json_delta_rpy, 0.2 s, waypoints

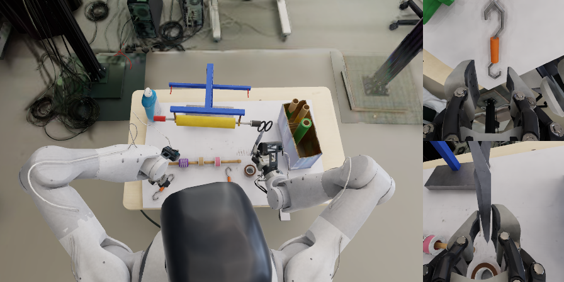R 455 -204 113, 92 27 -28, 19 -94 -29, 13. L 325 185 63, 0 -1 -100, -57 -82 1, 34. Camera 8 -3 1213, 40 -1 -92, -2 -100 1

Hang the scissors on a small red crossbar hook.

{"right": {"position": {"x": 1.0, "y": -0.2, "z": -7.5}, "rotation": {"roll": -9.7, "pitch": -11.3, "yaw": 4.7}, "grip": 0.00}, "left": {"position": {"x": 0.1, "y": 0.0, "z": -0.1}, "rotation": {"roll": 0.0, "pitch": 0.0, "yaw": 0.1}}}
